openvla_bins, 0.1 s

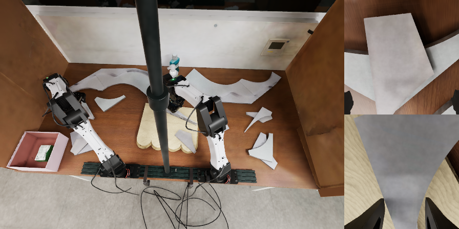R 15 -29 966, 1 48 88, 66 -66 36, 36. L -556 -38 1003, 1 48 87, 22 -85 47, 95. Camera 916, -1 -48 -87

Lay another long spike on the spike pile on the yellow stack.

128 128 128 128 128 128 0 128 128 128 128 128 128 255
